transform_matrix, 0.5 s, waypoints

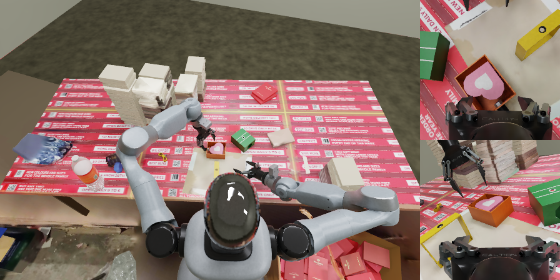R 452 -91 61, 62 66 -43, 61 -75 -27, 100. L 561 77 91, -7 -28 -96, -75 64 -13, 80. Camera -154 36 1192, 56 3 -83, 3 -100 -2
right matrix: 0.497 0.608 0.619 0.452 0.093 -0.746 0.659 -0.091 0.863 -0.270 -0.428 0.061; gripper: 0.100
left matrix: -0.653 -0.754 -0.071 0.561 -0.713 0.643 -0.279 0.077 0.256 -0.132 -0.958 0.091; gripper: 0.080

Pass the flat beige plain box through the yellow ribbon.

right matrix: 0.646 0.066 0.761 0.514 -0.203 -0.946 0.254 -0.152 0.736 -0.318 -0.598 0.067; gripper: 0.101
left matrix: -0.141 -0.989 -0.040 0.568 -0.873 0.143 -0.467 0.102 0.468 -0.031 -0.883 0.080
